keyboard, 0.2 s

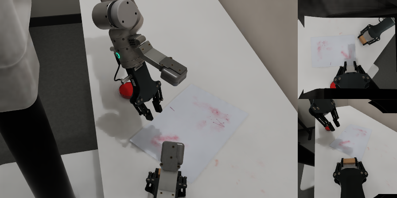R 47 683 420, 13 51 85, 99 1 -15, 44. L 14 608 551, 32 91 -26, -63 0 -78, 28. Camera 724, 0 71 70, 100 0 0

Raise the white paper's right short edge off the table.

R> d1 r1 x44 L> x1
